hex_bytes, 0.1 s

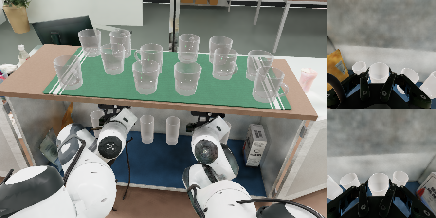R 185 721 831, 14 46 88, 99 -1 -15, 60. L -173 709 869, -6 41 91, 100 -1 7, 60. Camera 903, 1 61 79, 100 -2 0

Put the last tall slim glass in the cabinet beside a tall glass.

8087FD80F7F07FC806C5A8077F880D800800800C3E
